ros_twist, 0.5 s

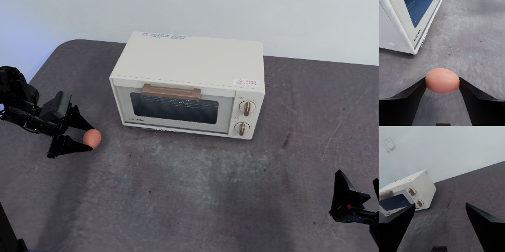R 229 -269 180, 98 18 -13, 12 -92 -37, 88. L 345 308 55, 13 -74 -65, -98 -18 1, 57. Camera -39 1 611, 64 8 -77, 12 -99 0

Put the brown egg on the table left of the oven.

right_twist: {linear: {x: 0.000, y: 0.000, z: 0.000}, angular: {x: 0.00, y: 0.00, z: 0.00}}
right_gripper: {position: 0.088}
left_twist: {linear: {x: 0.058, y: 0.059, z: -0.034}, angular: {x: 0.01, y: 0.01, z: -0.03}}
left_gripper: {position: 0.035}
